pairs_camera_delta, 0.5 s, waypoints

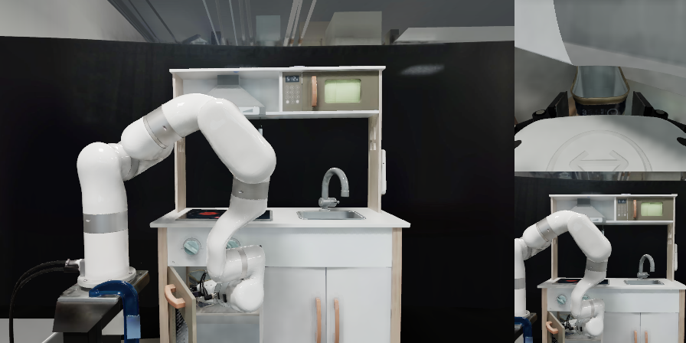R -161 354 1018, -51 22 83, 85 -3 53, 77. Camera 450, -1 -100 -4

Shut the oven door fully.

position x=+26 y=-4 z=-43 rotation rx=+0.0 ry=-0.1 rz=+0.0 grip=+1
